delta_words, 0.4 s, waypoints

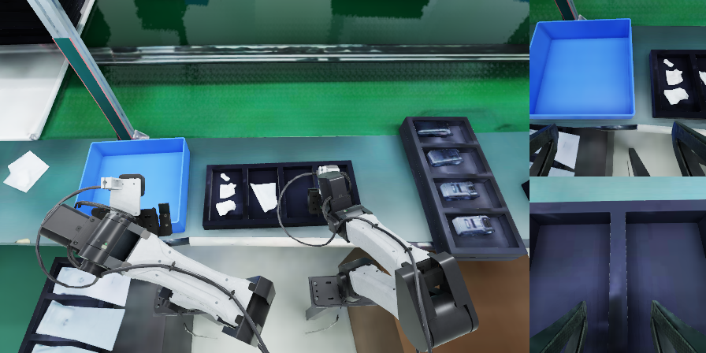R 180 806 410, -4 74 67, 100 0 5, 55. L -262 602 263, -10 70 70, 99 4 10, 98. Camera 859, 1 86 50, 100 -1 0

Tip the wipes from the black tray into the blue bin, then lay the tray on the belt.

R right 1 down 21 near 2 tipnear 1 close 1 L right 0 tipaway 0
